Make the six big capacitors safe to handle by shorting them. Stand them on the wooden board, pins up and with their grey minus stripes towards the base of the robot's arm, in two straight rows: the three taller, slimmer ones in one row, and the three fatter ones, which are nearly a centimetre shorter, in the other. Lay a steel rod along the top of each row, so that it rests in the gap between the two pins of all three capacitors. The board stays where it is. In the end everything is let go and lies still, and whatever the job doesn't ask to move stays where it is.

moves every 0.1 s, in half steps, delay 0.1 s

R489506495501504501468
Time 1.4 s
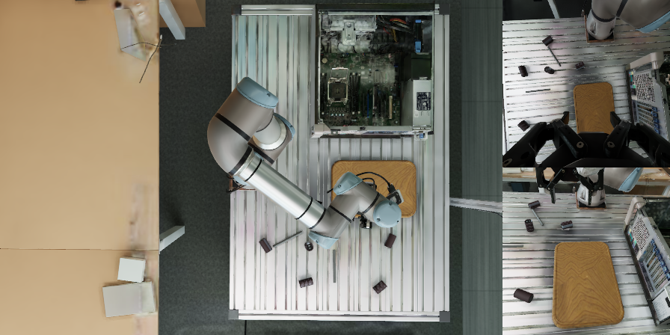C587 R581945234496600504511496599087

R480510489501506504468
R453522474504514507468
R433530463504520510484
R406544448506530514500
R394550442507534515500
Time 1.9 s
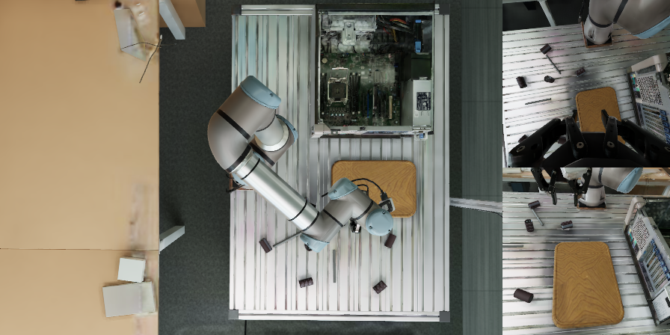C587 R570951228491599508523494597055

R384556438509536517500
R383556437509536517500
R383554437509534520500
R384554436509536520500
R384556438510534518500
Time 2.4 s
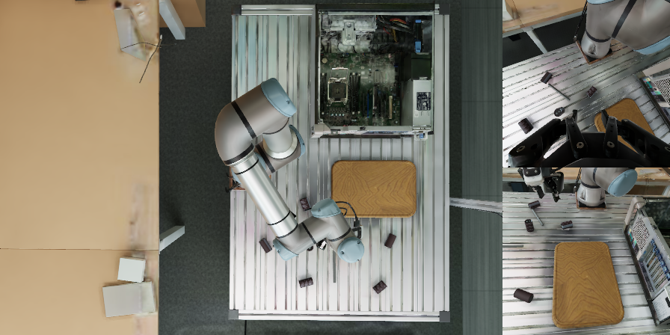C587 R546962215482597518548493588055

R384556438509536517500
R384556438509534517500
R384556436509534520500
R386556437510534518500
R387556438510534518500
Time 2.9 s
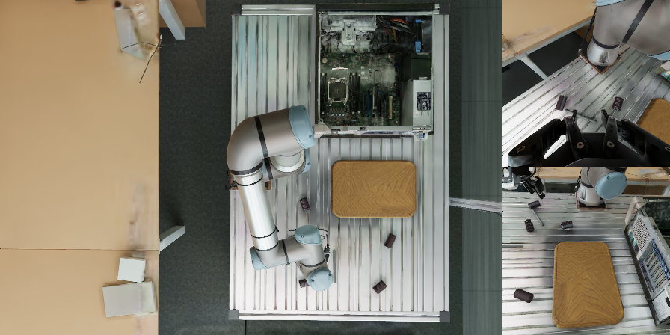C587 R519975201475592531571496571055

R406552448507530515500
R421546455506524514500
R451532470504514510500
R469522481503508506500
R489510492
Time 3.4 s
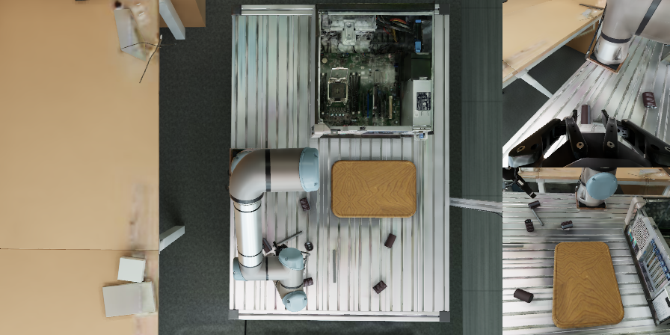C587 R501986191472587542583500556055

R494504494
hold
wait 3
R497510503
R496520504
R493544510
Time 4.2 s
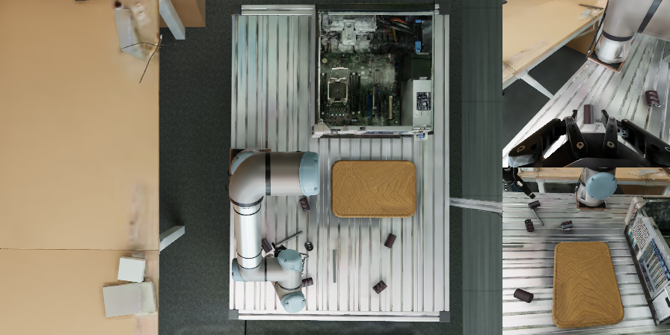C587 R500988190472587541583501555055

R492560511
R492566511
R494558509
R497536506
R499520504
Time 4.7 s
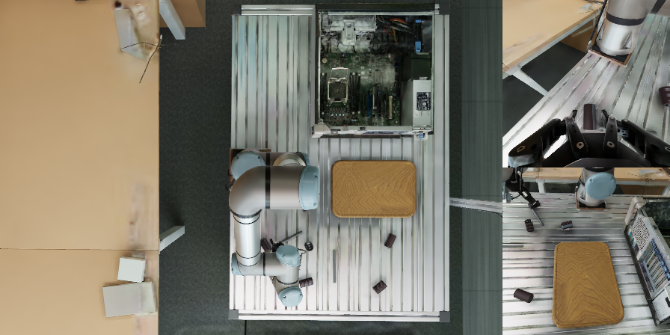C587 R498999192472587541583501555055

R499506501501500499460
R499506501501500499460
R500502503501500499460
R501502501500500500462
R501500501500500500472
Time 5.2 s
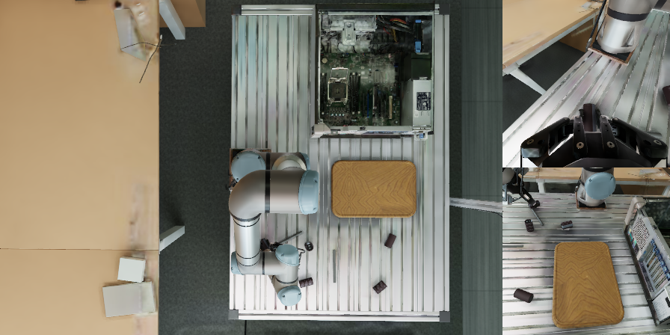C587 R498999192472587542584500555029

R501500501500500500472
R501500501500498500472
hold
R504492501500502500490
R506484503500506500490
R521462504497524500490
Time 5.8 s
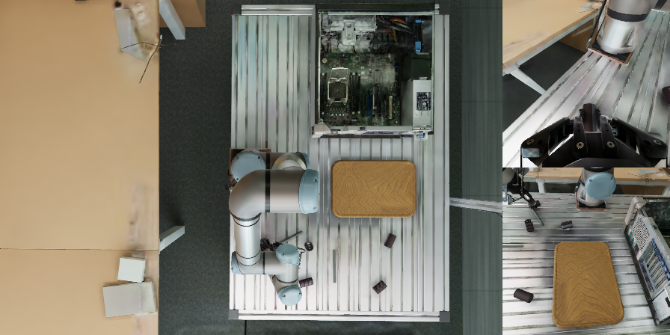C587 R499999193473586542584500554029

R534448505494538500490
R558430506490564499490
R571426510490578499490
R586432511490590499490
R595444514493592499490
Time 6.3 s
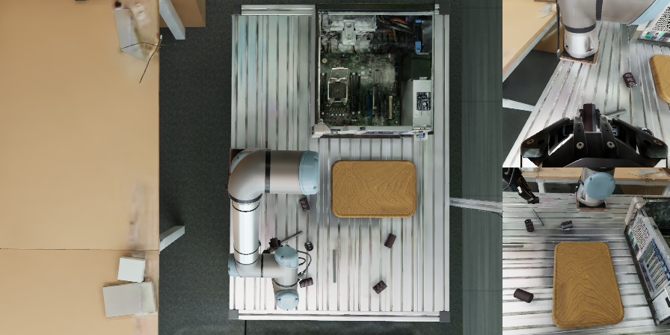C587 R512986195495589545600501508029

R609470516494594500490
R619488518494594500490
R630510520497594500490
R633518520497594497490
R636524523500594497490
